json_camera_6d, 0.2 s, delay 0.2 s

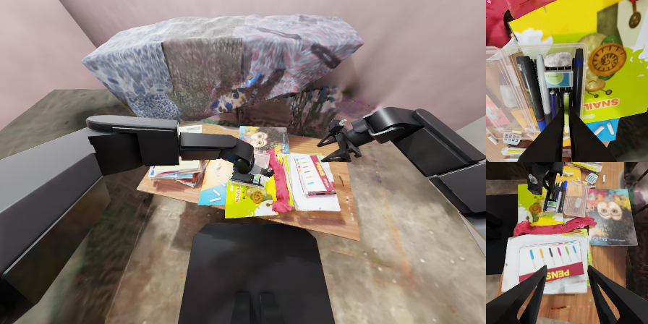R 282 -34 480, -55 39 74, 7 -86 51, 63. L 8 66 574, 4 52 85, -26 83 -49, 7. Base. Camera 572, -4 -51 -86
{"right": {"position": [0.282, -0.034, 0.480], "rotation": [-0.833, -0.334, -0.441, 0.075, -0.858, 0.508], "gripper": 0.063}, "left": {"position": [0.008, 0.066, 0.574], "rotation": [0.965, 0.203, -0.166, -0.260, 0.830, -0.493], "gripper": 0.007}, "base": [0.000, 0.000, 0.000]}

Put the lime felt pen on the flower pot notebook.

{"right": {"position": [0.282, -0.035, 0.480], "rotation": [-0.833, -0.335, -0.441, 0.076, -0.858, 0.507], "gripper": 0.063}, "left": {"position": [0.005, 0.056, 0.561], "rotation": [0.967, 0.209, -0.148, -0.256, 0.819, -0.514], "gripper": 0.005}, "base": [0.000, 0.000, 0.000]}
